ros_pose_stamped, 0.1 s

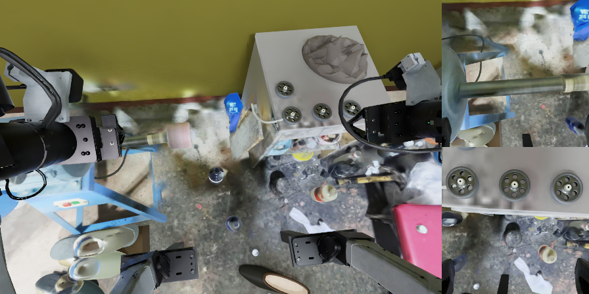R 273 -263 639, 43 3 -90, 10 -100 1, 90. L 277 287 660, 46 -1 -89, 0 -100 0, 98. Camera 121 80 1006, 31 -6 -95, -10 -99 3
right_pose: {position: {x: 0.2734, y: -0.2630, z: 0.6391}, orientation: {x: -0.974, y: -0.049, z: -0.220, w: 0.006}}
right_gripper: {position: 0.0899}
left_pose: {position: {x: 0.2773, y: 0.2869, z: 0.6597}, orientation: {x: 0.971, y: -0.002, z: 0.237, w: 0.002}}
left_gripper: {position: 0.0982}

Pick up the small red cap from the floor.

right_pose: {position: {x: 0.2723, y: -0.2376, z: 0.6187}, orientation: {x: -0.970, y: -0.120, z: -0.212, w: 0.005}}
right_gripper: {position: 0.0851}
